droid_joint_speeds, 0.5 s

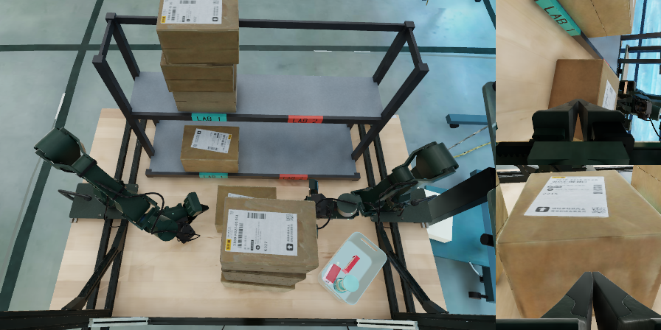R joints 20 94 11 66 23 7, -43 -114 93, 10 96 -27, 99 -10 -1, 0. L joints -32 80 22 11 -49 55, -42 160 85, 39 -79 -48, 15 -46 87, 0. Camera -331 45 1028, 43 -2 -90, 0 -100 3

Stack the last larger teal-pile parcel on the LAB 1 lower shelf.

[-0.07, 0.34, 0.11, 0.23, -0.06, -0.02, 1.00, 0.08, 0.16, 0.01, 0.27, 0.06, 0.11, 1.00]
